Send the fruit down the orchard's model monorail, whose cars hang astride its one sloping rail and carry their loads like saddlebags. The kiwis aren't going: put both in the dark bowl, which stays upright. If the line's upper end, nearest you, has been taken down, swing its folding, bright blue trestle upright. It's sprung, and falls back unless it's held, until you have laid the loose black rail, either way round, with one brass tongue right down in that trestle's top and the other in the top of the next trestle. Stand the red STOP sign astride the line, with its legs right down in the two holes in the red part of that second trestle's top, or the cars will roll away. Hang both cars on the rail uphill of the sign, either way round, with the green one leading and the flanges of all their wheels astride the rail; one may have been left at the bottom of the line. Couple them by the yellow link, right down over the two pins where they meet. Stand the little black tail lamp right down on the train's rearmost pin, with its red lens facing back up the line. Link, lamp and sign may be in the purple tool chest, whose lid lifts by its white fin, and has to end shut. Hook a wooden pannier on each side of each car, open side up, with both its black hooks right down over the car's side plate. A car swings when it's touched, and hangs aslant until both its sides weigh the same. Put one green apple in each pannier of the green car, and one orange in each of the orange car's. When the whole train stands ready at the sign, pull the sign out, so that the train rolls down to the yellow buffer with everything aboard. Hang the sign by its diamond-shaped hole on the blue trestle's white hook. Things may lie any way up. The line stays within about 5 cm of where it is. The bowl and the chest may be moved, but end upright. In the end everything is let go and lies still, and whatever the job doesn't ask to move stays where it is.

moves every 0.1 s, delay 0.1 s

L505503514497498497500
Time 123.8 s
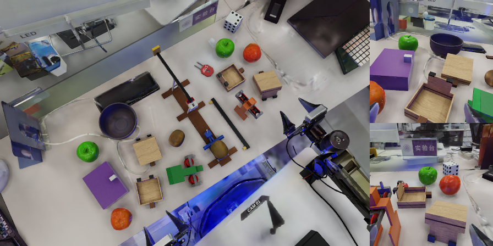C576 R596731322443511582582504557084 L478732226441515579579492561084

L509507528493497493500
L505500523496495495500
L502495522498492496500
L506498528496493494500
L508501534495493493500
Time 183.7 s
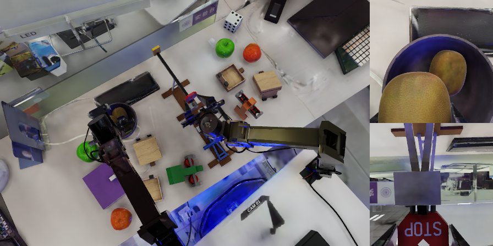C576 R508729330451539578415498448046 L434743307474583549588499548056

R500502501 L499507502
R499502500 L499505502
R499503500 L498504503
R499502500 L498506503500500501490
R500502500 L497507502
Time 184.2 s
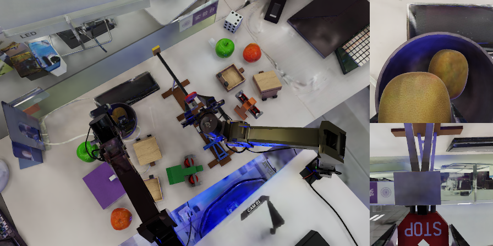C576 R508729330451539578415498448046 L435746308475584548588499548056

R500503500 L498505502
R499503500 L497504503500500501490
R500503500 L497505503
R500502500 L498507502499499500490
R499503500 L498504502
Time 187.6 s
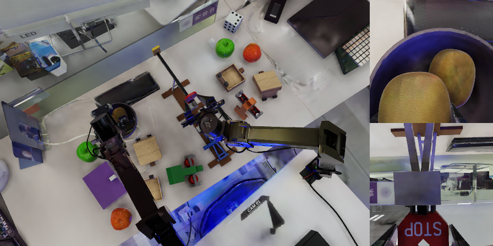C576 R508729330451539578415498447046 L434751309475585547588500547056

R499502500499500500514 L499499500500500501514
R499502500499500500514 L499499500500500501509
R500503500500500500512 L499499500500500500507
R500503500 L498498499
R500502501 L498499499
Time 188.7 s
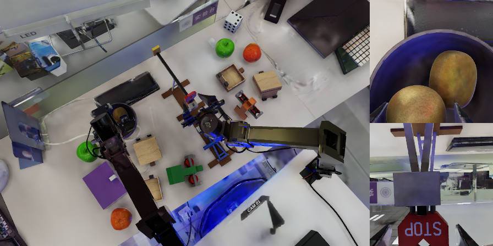C576 R508729330451539578415498447058 L434751309475585547588500547064

R513475481499501500500 L508468481
R515476480498501502500 L508463480502499502500
R515489485495504505500 L507473473504499503500
R514499490493506508500 L504482467506498505500
R512506492492507508500 L499484469508498506500
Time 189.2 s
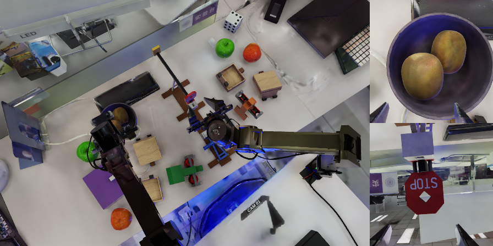C576 R513719323450539578414491450058 L439741298474585547587500549064

R510506493492507509500 L498485471509498507493
R509505494493506510500 L500486469510498507493
R510507495493506510500 L501488467510498507500
R506504496495505508500 L500488479508499506500
R506503496495505509500 L504490480509499506482
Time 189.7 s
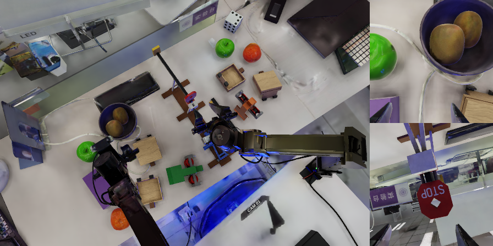C576 R517722320452541578412474460058 L439737280465577553584501554058

R507504495494506510500 L509494474510499506482
R508506495493507511500 L510494468511498507489
R505504496495505508500 L505492481509499506500
R506504496495505508500 L501501484509499506500
R507504495494506509500 L500511478510498507500
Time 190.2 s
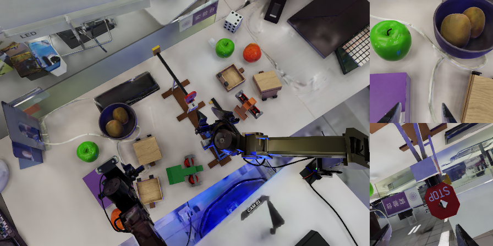C576 R520725318453541578414460470058 L442737268458567561583501556040

R508505495493506511500 L498517472511497508500
R506504497495505508500 L497506484510499507500
R508506496493506510500 L495505487510499508500
R510507493491508514500 L495510483511499509500
R513510491489510516500 L496507487508499506500
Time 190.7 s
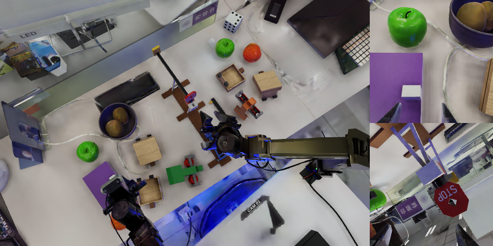C576 R524727316454542578418445482058 L442746256450556566580500561040

R513510492489511517500 L498497498505501504500
R513510492488511518500 L500493504503502503500
R513510492488511518500 L501497502
R513509492488511518500 L501498501
R513510493489511517500 L501498501
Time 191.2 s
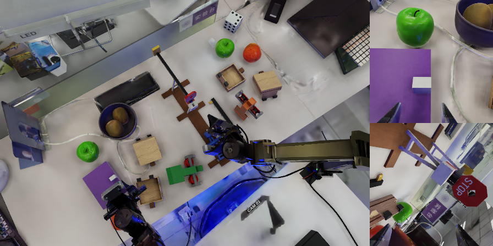C576 R530732312456544578434425505058 L441747254447551568579500561040

R513510493489511517494 L501498502
R513511492489511517494 L500498501
R513510492488511518494 L500498501
R513510492488511518500 L500498501
R513510493488511518500 L500498501
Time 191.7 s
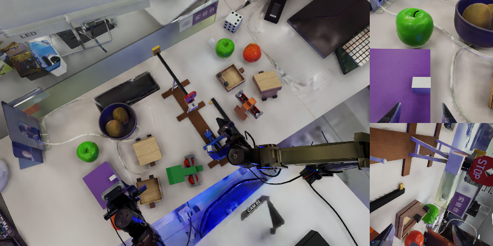C576 R536737308457546578458413528052 L441747254447550568579500561040

R514511492489511517500 L500498501
R514510492489511517495 L500498501
R513510492489511518495
R513510493488511518495
R513510493488511518500
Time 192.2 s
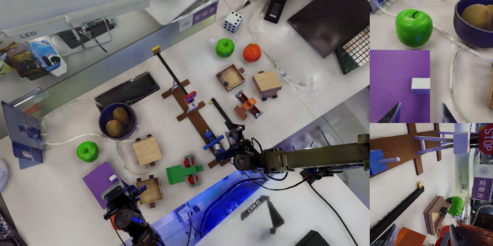C576 R542742305457548576487413547046 L441746254447550569580500561040

R512510492488511518500
R512511492489511517500
R513510492489511517495
R513509493489511518495
R513509493489511518495
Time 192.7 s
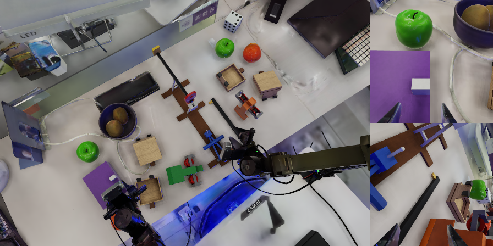C576 R548746301456550575518423561041 L441746254447550569580500561040

R513510493489511518500
R513510493488511517500
R513510493488512517500
R513510493489512517500
R515512493489511517500
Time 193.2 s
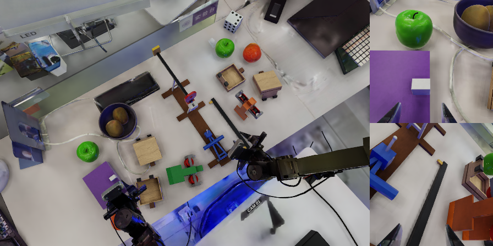C576 R553751297454551573547444568038 L441746254447550569580500561040

R515511494489511517500
R513509493489511518500
R513509493489512517500
R513509494489511516500
R509506497493508511500
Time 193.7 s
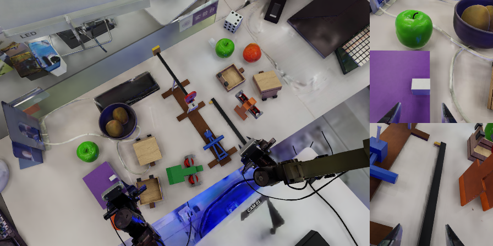C576 R559755293453552571569471567038 L441746254447550569580500561040

R508506497495507509500
R508505497495507509500
R509506497495506508500
R508505498496506507500
R507505499496505507500
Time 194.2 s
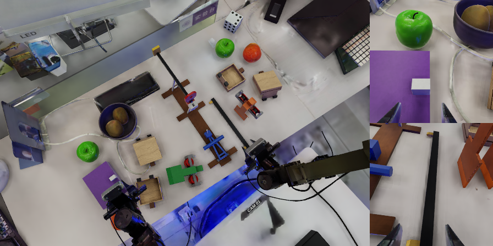C576 R562758291452552571578489562038 L441746254447550569580500561040

R508505499496505507500
R508505498496505507500
R505503499498504505500
R503501500500503502500
R502501501
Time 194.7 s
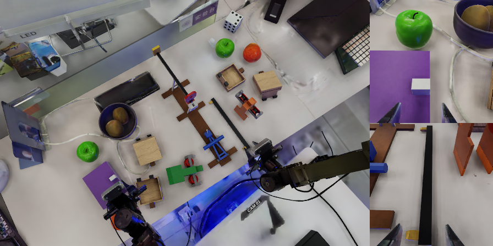C576 R564759290451551570582501557038 L441746254447550569580500561040

R503501501
R503501502
R503501502
R503501502
R503501502
R503501502
R503501502
R503501501
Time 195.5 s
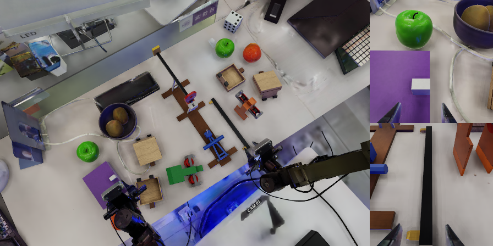C576 R564759290451551571582501557038 L441746254447550569580500561040

R502501501
hold
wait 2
L496504506
L493507510
L491508512
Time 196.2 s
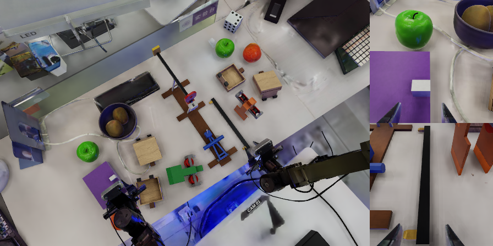C576 R565760290452551571583500556038 L440747255448550569580500560040

L494504507
L495503505
L495504506
L494505507
L495503505
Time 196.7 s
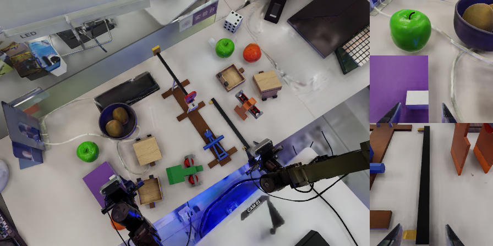C576 R565760290452551571583500556038 L438749259448550570580500560040

L495503504
L495504505
L495504505
L496502504
L498501502
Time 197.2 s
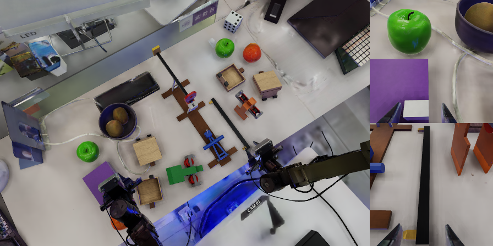C576 R565760290452551571583500556038 L436751261448550570580501559040

L499501501500499500494
L499501500500499499494
L499502500500499499488
L499502500500499499488
L499502500500499499488
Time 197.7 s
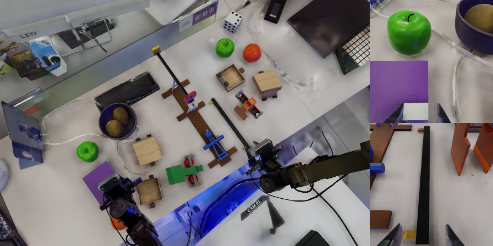C576 R565760290452551571583500556038 L436751261448549570580501559028

L499502500500499499488
L499502500500499499488
L499502500500499499494
L499502500500499499494
L500502500500499499494
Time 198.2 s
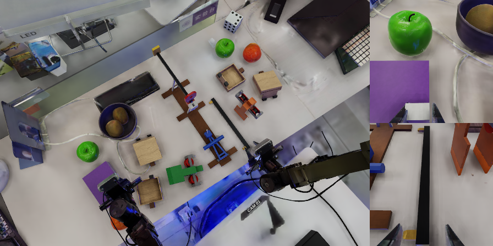C576 R565760290452551571583500556038 L436751261448549569580501560022

L500501500500499499504
hold
hold
hold
hold
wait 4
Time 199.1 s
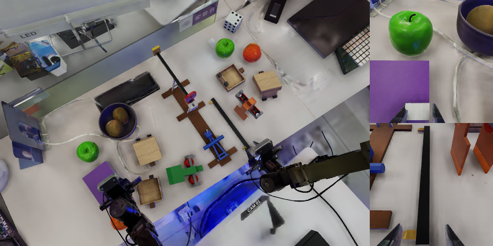C576 R565760290452551571583500556038 L436751261447549569580500561022

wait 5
L499497499503500495500
L498492498507501491500
L498487497511501486500
L498485496512501483500
L497484495513501482500
L497485494513501482500
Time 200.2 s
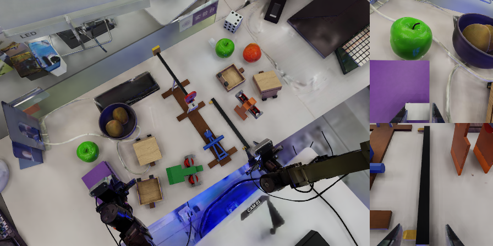C576 R565760290452551571583500556038 L434746261456548576578479559022

L496486494513501482500
L496486494513501482500
L495487493513501482500
L494487493513501482500
L493488493513501482500
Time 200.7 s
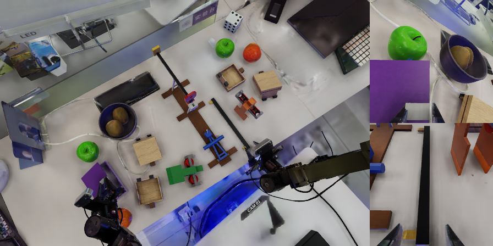C576 R565760290452551571583500556038 L431739258468542585568447551022

L493489492513501483500
L492490492514501483500
L492490491514501482500
L491491491514501482500
L491492491513502483500
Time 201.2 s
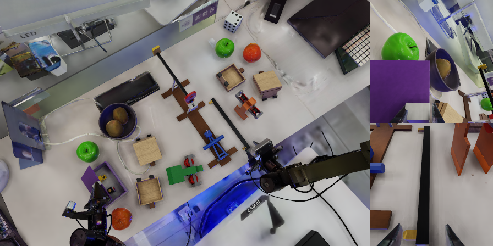C576 R565760290452551571583500556038 L426734254478530593549421537022

L491494491513502483500
L491495491513501483500
L490496490513501483500
L490497490513502482500
L490498490514502482500
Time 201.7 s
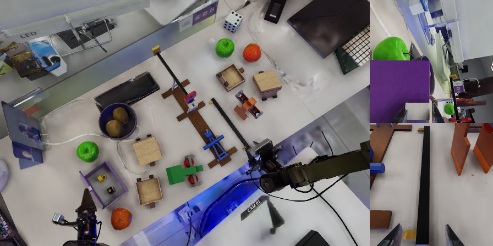C576 R565760290452551571583500556038 L419731249484515598526405519022

L491499490513501483500
L496499494508501489500
L497500496507502491500
L497500496507502491500
L497500495507502491500
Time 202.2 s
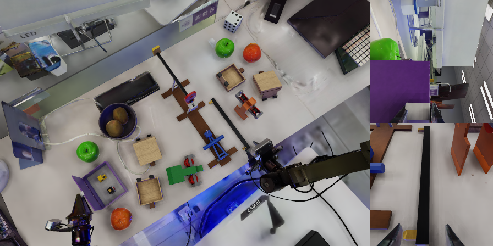C576 R565760290452551571583500556038 L414731245486502599505400503022

L498500496506502493500
L498500496505502493500
L498501496506502493500
L498501496506501493500
L501499497504501496500
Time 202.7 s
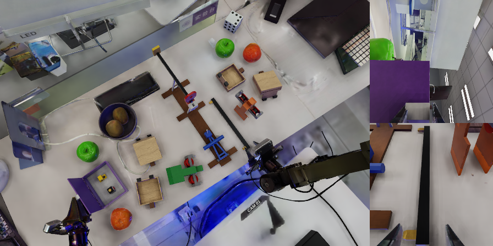C576 R565760290452551571583500556038 L411732243486494599492401493022

L503499499
L503498500
L503498501
L503499501
L503498500
L503498500
L503498500
L503498501
L503498500
L503499500
L503498501
L503498500
L503498500
L503498500
L502498500
L502499500
L502499500
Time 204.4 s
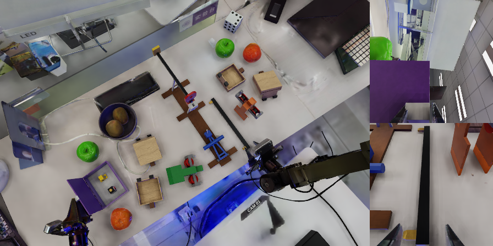C576 R565760290452551571583500556038 L411732243486492599489401491022

L502498500
L501498500
L501498500
L502499500
L502499500
L501498500
L501498500
R495504506 L501499500
R491508512 L501499500
R489508511499499501500 L501498500
R489506507 L501498500
R491506505 L501499500
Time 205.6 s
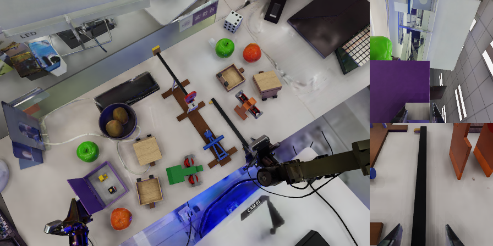C576 R563762295453550572583500555038 L411732243486492599489401491022

R492505504 L501499500
R493504504 L501498500
R495503502 L501498500
R495503501 L501499500
R495504502 L501499500
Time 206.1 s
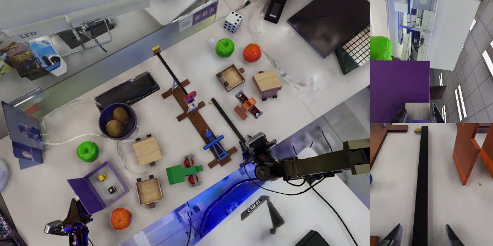C576 R560764297452550572583500556038 L411732243486492599489401491022

R494504504 L501498500
R495503501 L501498500
R496501499 L501499500
R498501498 L501499500
R498501498 L502498501
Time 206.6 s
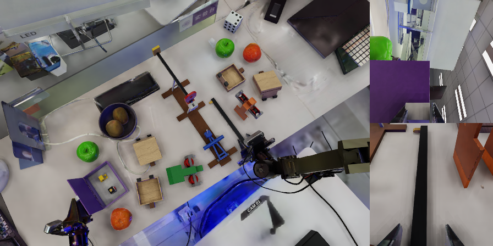C576 R559765299452550572583500555038 L411732243486492599489401491022

R498501498499499501462 L501498500
R498501498499499501462 L501498500
R498501498499499500477 L501499500
R499501498499499500487 L501499500
R499501498499499500487 L501498500
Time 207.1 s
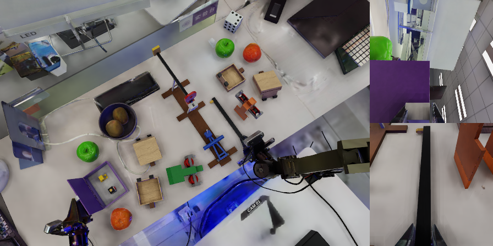C576 R559765299452550572583500555014 L411732243486492599489401491022

R499501498499499500487 L501498500
R499501499 L501499500
R499501498 L501499501
R499501498 L501498500
R499501498 L501499500
R499501498 L501499500
R499501498 L501498500
R499501499 L501498500
R499501499 L501499500
R499501499 L501499500
L501498500
L501498500
L502499501
L501499501
L501498500
L501498500
L501499500
L501499500
L501498500
L501498500
hold
L501499501
L501499500
L501499500
L501498500
L501498500
R500485499 L501499500500501501516
R500471499 L501499500500501501516
R502461497505498497490 L500499500500500502511
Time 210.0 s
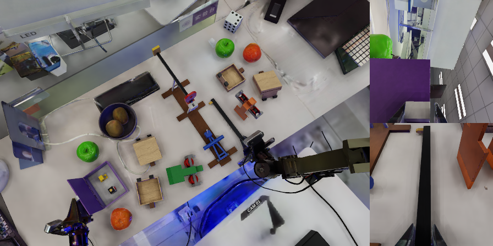C576 R558762298450552570582502557014 L412732243487493599488401491031

R505459496510496495490
R507464497511497494490
R506463496513496494490 L492499492
R506461494515495493490 L485500484
R505464496514496495490 L485500482
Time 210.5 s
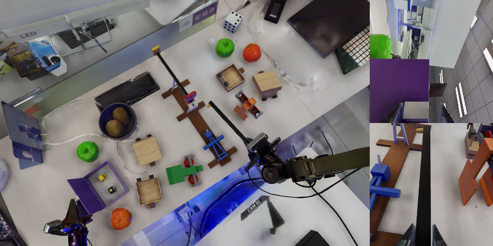C576 R559747293446550568574491566014 L411732242488492599489401491036

R500466498516495494490 L495490475496498501500
R495464498518493492490 L503480468493498502500
R489466499517492493490 L507473465491497503500
R488472502515494495490 L511475469491496503500
R487476502514495496490 L514478474491497503500
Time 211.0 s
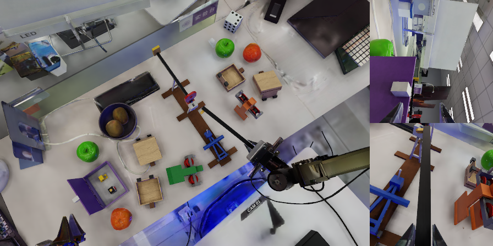C576 R556735289441544567560469574014 L410724228484500599491400499036

R491480503510498499490 L509489484494498502500
R488481503510497499490 L515489495492498502500
R483480503511496497490 L522484502489497503500
R480478502511495497490 L524478503488496505500
R480480502511494498490 L521488513489496504500
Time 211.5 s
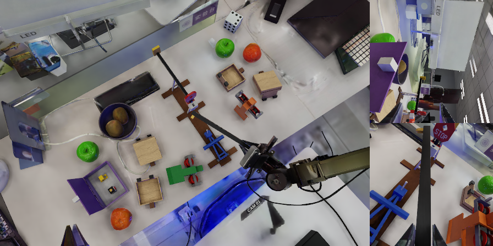C576 R550730288437540566548453574014 L418714223480512597495401512036

R479482503511494497490 L520495524490496502500
R477481503511494497490 L520495530491496503500
R485483503508497500490 L512497518494497502500
R485485503508497500490 L509499518494497502500
R480484504509496499490 L511501526494496501500
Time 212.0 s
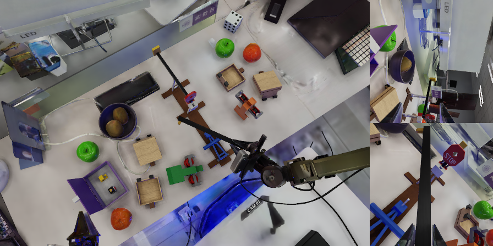C576 R542726288432537563534439572014 L426710233475524594499403524036

R475483504510494498490 L516498535493497502500
R483484503507497500490 L508498521496497501500
R484484503507497500490 L507499519496496501500
R480483504508496499490 L509498526495496502500
R475482503510494498490 L514497534494497502500
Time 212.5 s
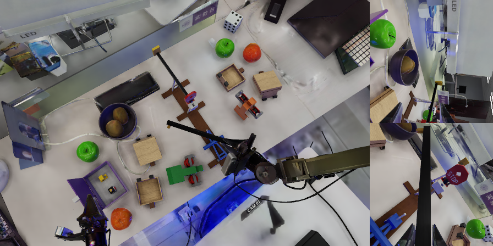C576 R534724289428535560522429567014 L433710246472531591500405532036

R484485503507496500490 L507498520496497501500
R484485503507496500490 L507498519496497501500
R480483504508496499490 L511497525495496502500
R475481503510494498490 L516496533495497502500
R483484503507497500490 L508497519496497502500
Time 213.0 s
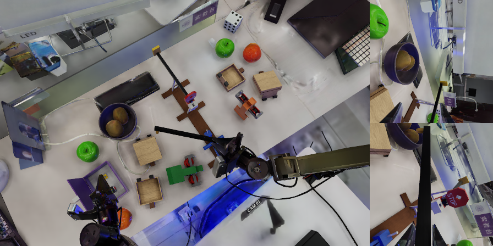C576 R525721289424534556508420560014 L440710260470538588501408540036

R486485503506497501490 L509498518496496502500
R486485504506497501490 L514500523495496501500
R483483503507496501490 L521499530495498501500
R488485502505499502490 L511500518497497501500
R494487502502501503490 L512501515497496501500
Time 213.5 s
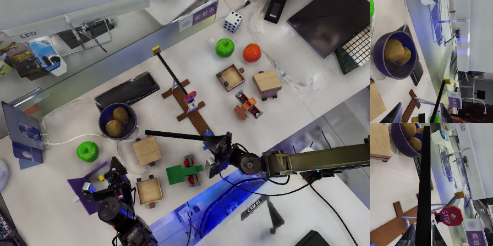C576 R518719290422534552498415553014 L448709272468542585503411545036

R498488503501502504490 L519501518497496501500
R498489503500502504490 L527500524496498501500
R498489503500502504490 L515500514497498501500
R499489503500502504490 L516501509498497501500
R499489503500503504490 L524502509499497501500
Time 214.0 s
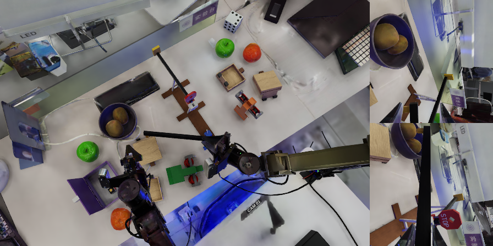C576 R517719290421534552497415552014 L458709280466546582503413549036

R499489503500503504490 L534502512
R499489503500503504490 L519499506
R499489503500503504490 L518498504500497501500
R499489503500503504490 L522498503500497501500
R500492503500502504490 L526499504
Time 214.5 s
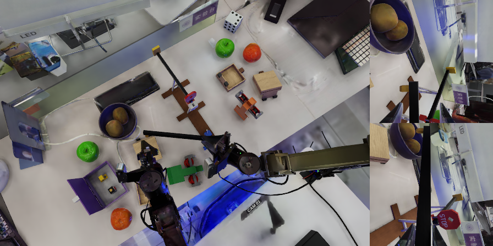C576 R517718290421533552498415552014 L470711284465547581503414551036

R500493502500502503490 L519501502
R500493502500502503490 L510501500
R500493502500502503490 L509499500
R500493502500502503490 L508498501
R500493502500502503490 L508498501
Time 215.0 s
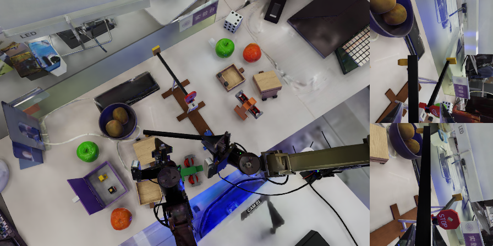C576 R517718290421533552498415552014 L479711286465547581503414551036

R499493502500502503490 L506499500
R500492502500502503490 L505499500
R499493501500501503490 L505498500
R499493501500501503490 L505498500
R499493501500501503490 L503498500
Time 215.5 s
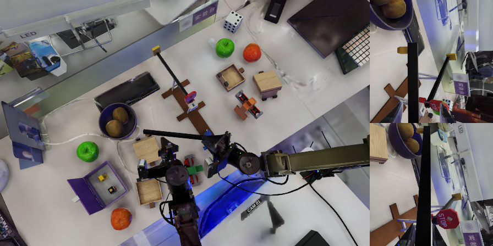C576 R517718290422533553499414552014 L484712286465547581503414551036

R499494501 L501498500
R499494501 L498498499
R500494501 L498498499
R500494501 L498498499
R500494501 L497498499
R500494501 L497498499
R500494501 L498497499
R500494501 L498497499
R500495501 L498498499
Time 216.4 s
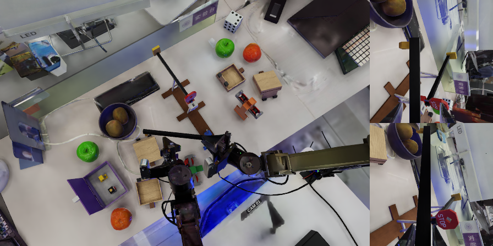C576 R517717290421532553500414552014 L485712287465547581503414551036

R500497501 L498498499
L498497499
L498497499
L497497499
L497497499
L498497499
L498497500
L498497499
L498497499
L498497499
L497497499
L497497499
L498498500
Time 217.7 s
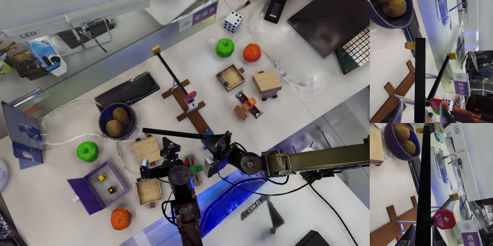C576 R517716290421531553501414552014 L485712286465547581503414551036

L499498500
L499498500
L498498500
L494503509
L491508516
L492509517500499500500
L493506514
L494503513
